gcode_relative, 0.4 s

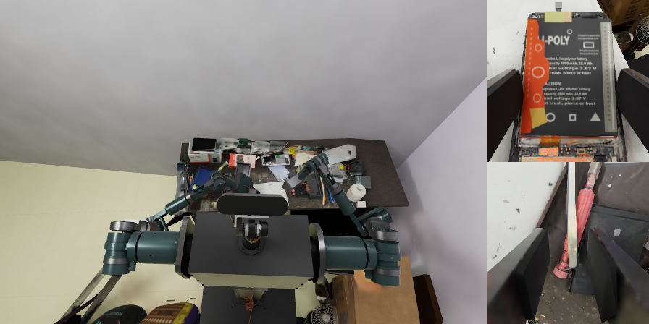R 431 -213 50, 16 12 -98, 61 -79 0, 24. L 362 -30 38, -4 -66 -75, -100 9 -3, 62. Camera -182 5 1274, 52 3 -85, 3 -100 -1

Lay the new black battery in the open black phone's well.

T1 G91 G1 X0.0 Y0.0 Z0.0 A0.0 B0.0 C0.0 S24.1
T2 G91 G1 X0.3 Y-0.1 Z0.3 A0.0 B0.0 C0.1 S50.9
